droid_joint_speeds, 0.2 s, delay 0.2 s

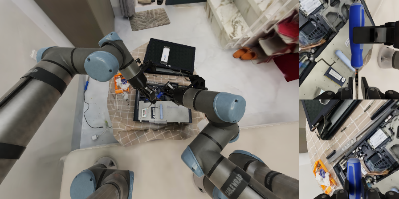R joints -44 -79 -133 -16 92 86, 440 -25 130, 44 51 -74, -47 -57 -67, 21. L joints -91 -96 -100 -105 59 49, 388 31 129, -44 -51 -74, -49 -56 67, 17. Camera 229 24 628, 31 4 -95, 6 -100 -3

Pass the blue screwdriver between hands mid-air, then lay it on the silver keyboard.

[0.00, 0.00, 0.00, 0.00, 0.00, 0.00, 1.00, 0.04, 0.00, 0.17, -0.19, 0.02, 0.05, 0.08]
